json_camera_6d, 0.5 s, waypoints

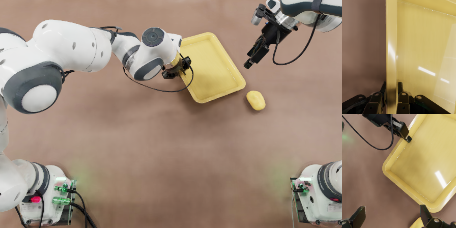R 279 -191 915, -44 56 70, 34 -62 71, 84. L 49 -176 1101, 32 18 93, 83 -52 -18, 16. Camera 1029, -2 -35 -94
{"right": {"position": [0.279, -0.191, 0.915], "rotation": [-0.829, -0.553, -0.079, 0.343, -0.616, 0.709], "gripper": 0.084}, "left": {"position": [0.049, -0.176, 1.101], "rotation": [-0.451, -0.835, 0.316, 0.835, -0.520, -0.182], "gripper": 0.016}}

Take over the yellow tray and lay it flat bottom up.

{"right": {"position": [0.273, -0.202, 0.904], "rotation": [-0.842, -0.526, -0.123, 0.280, -0.619, 0.734], "gripper": 0.084}, "left": {"position": [0.041, -0.202, 1.019], "rotation": [-0.470, -0.808, 0.355, 0.821, -0.548, -0.159], "gripper": 0.000}}
